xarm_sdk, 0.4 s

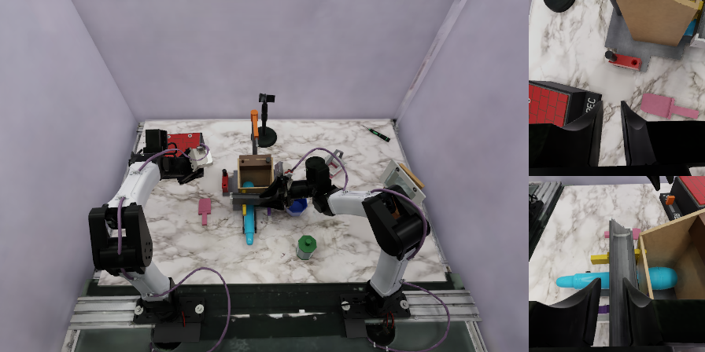R 307 26 129, -2 99 -15, 100 2 -2, 26. L 403 237 148, 41 -67 -62, -91 -29 -30, 20. Camera -158 45 954, 56 -2 -83, -2 -100 2
right.set_servo_cartesian([307.1, 26.4, 129.0, -173.1, -81.4, 84.2])
right.set_gripper_position(254)
left.set_servo_cartesian([403.2, 236.5, 148.0, -154.3, -46.6, -91.6])
left.set_gripper_position(196)

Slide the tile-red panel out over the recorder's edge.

right.set_servo_cartesian([305.9, 15.7, 169.8, -180.0, -82.6, 91.8])
right.set_gripper_position(259)
left.set_servo_cartesian([461.4, 276.9, 160.0, -147.9, -33.8, -95.4])
left.set_gripper_position(140)
